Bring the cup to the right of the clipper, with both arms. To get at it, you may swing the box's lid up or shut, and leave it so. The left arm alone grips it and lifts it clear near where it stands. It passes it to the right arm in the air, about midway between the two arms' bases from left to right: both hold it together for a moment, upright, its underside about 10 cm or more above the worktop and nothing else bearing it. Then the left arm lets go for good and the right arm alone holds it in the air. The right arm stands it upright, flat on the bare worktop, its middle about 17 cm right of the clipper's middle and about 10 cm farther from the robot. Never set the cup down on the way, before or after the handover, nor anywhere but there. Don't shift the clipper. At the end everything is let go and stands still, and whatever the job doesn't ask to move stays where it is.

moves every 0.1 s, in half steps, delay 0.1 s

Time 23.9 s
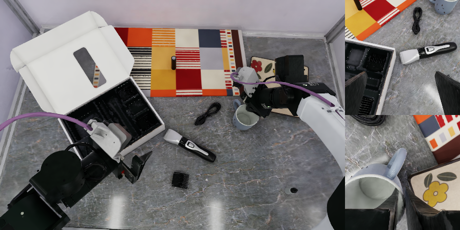C569 R562677320458585532554495584008 L482636283564532570574499432086

R501510482492500499526
hold
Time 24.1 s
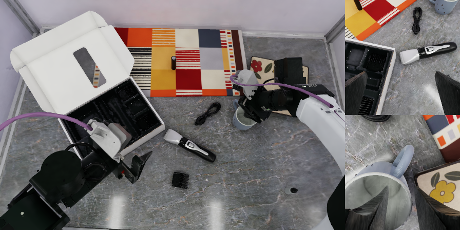C569 R562679317458586529554498584034 L482636283564532570574499432086

R501494507
R502494509
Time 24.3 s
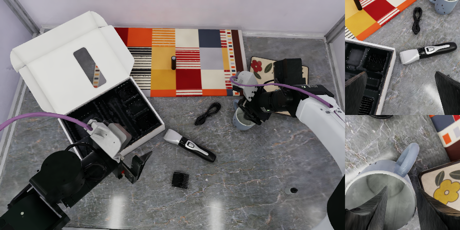C569 R562679317457586528554499584035 L482636283564532570574499432086

R502494509
R502488519
R504482527
R506470526
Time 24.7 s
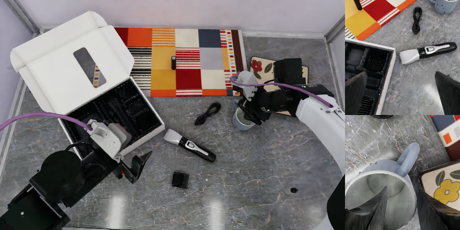C569 R562679317457586528554500584035 L482636283564532570574499432086

R508462519
R511444507
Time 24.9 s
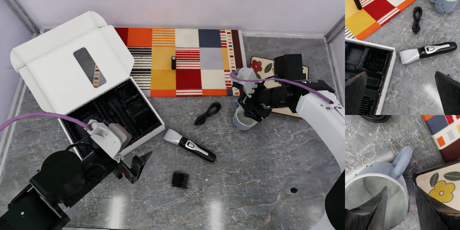C569 R562678319457586527554500584035 L482636283564532570574499432086

R514426502
R526392497507500499500
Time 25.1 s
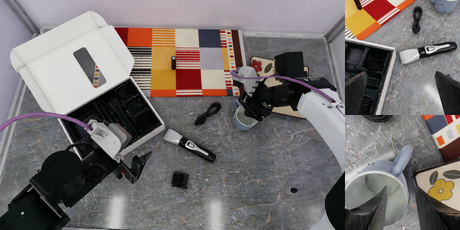C569 R562676318458587526554501584035 L482636283564532569574499432086

R537366491507500499500
R548346480508500501500
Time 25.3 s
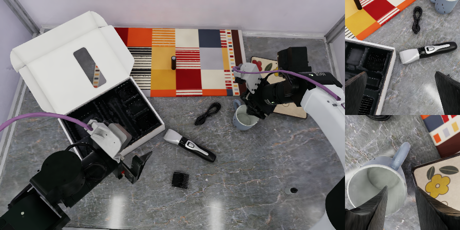C569 R563671318458587525554502584035 L482636283564532569574499432086

R549334471510500500500
R533374471508498501500
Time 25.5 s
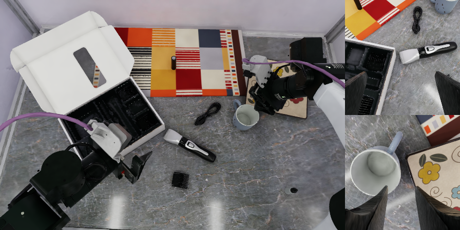C569 R567662318458587527555501584035 L482636283564532569574499432086

R516420472
R502460478
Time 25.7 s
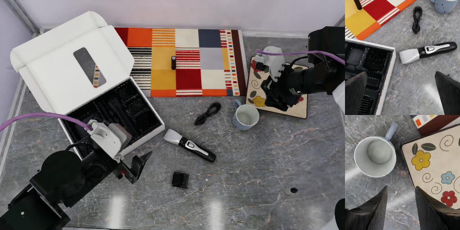C569 R570652317459586529555499583035 L482636283564532569574499432086

R500478487
R500476497
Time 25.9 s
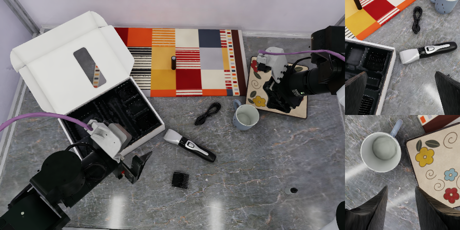C569 R570651315458587526555501584035 L482636283564532569574499432086

R501474502508500501500
R501476504508500501500
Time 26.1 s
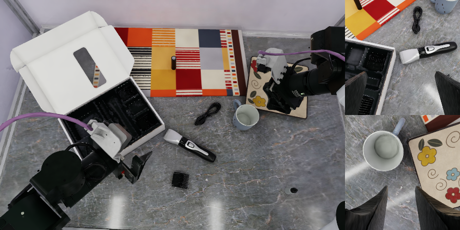C569 R570652314458587525554502584035 L482636283564532569574499432086

R502476506508500501500
R502478506508500501500
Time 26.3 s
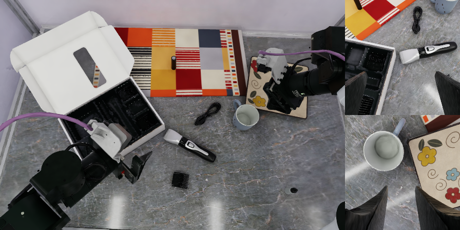C569 R570651314458587526554501584035 L482636283564532569574499432086

R502486506
R503494503
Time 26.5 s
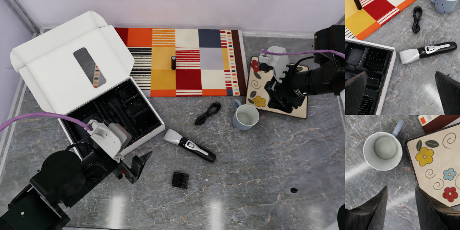C569 R570649315457586528554499584035 L482636283564532569574499432086

hold
R500504503
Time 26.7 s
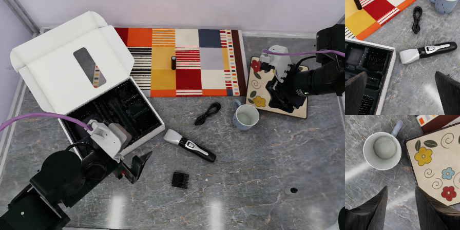C569 R570648315457586529554499584035 L482636283564532569574499432086

R500504503
R500504503
R500504503
R500504503
R500504503
R500504503
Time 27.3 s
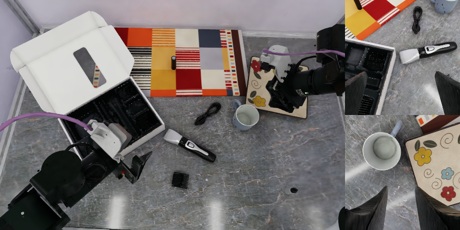C569 R570648315457586529554498584035 L482636283564532569574499432086

R500504500
R500504500
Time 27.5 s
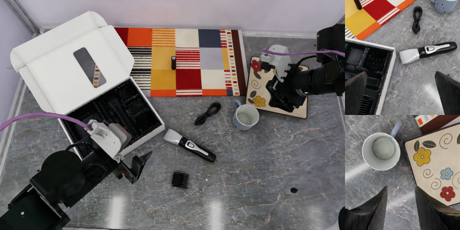C569 R570648315457586529554498584035 L482636283564532569574499432086

R500504500
R500504500
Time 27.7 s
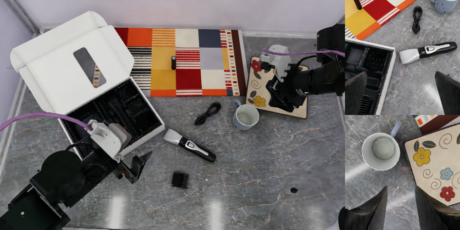C569 R570648315457586530554498584035 L482636283564532569574499432086

R500504500
R499504498
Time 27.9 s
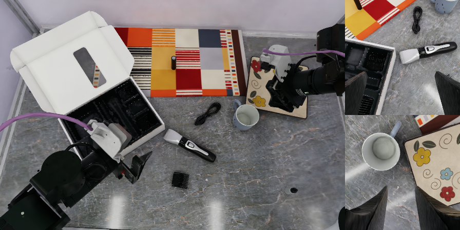C569 R570648315457586530554498584035 L482636283564532569574499432086

R499504498
R500504500
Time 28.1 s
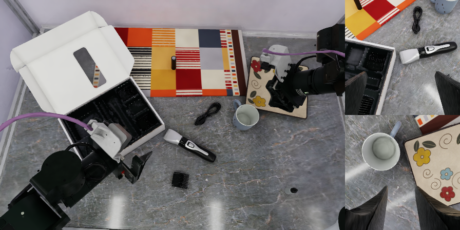C569 R570648315457586530554498584035 L482636283564532569574499432086

R500504500
R500504500
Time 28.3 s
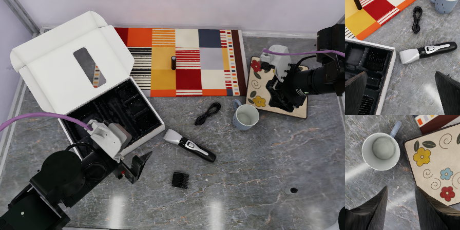C569 R570648315457586530554498584035 L482636283564532569574499432086

R500504500
hold
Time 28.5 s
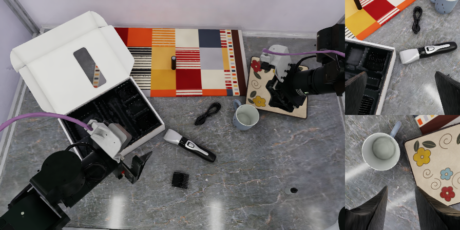C569 R570648315457586530554498584035 L482636283564532569574499432086

R500504500
done
